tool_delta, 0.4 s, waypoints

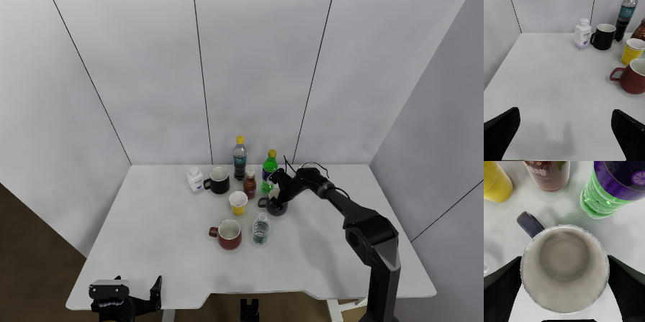R 158 771 546, -30 93 23, 66 2 75, 88. L -258 649 200, 0 52 86, 100 0 0, 100. Camera 845, 1 71 70, 100 -1 0

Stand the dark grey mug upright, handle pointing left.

R512502475498503500459 L500500500
